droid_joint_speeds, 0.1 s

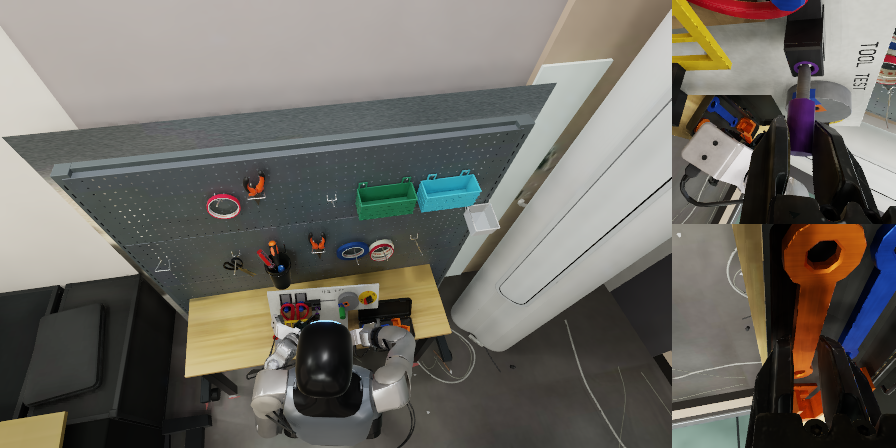R joints -57 -23 102 28 17 52 20, 256 -172 19, 24 -31 -92, 97 15 20, 14. L joints 11 8 -3 -37 -102 29 48, 248 56 205, 73 -47 -49, 39 -30 87, 16. Camera -149 -17 1328, 57 2 -82, 4 -100 0

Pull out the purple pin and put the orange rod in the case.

[-0.04, 0.01, 0.02, 0.04, -0.01, -0.04, 0.11, 1.00, 0.00, 0.00, 0.00, 0.00, 0.00, 0.00, 0.00, 0.98]
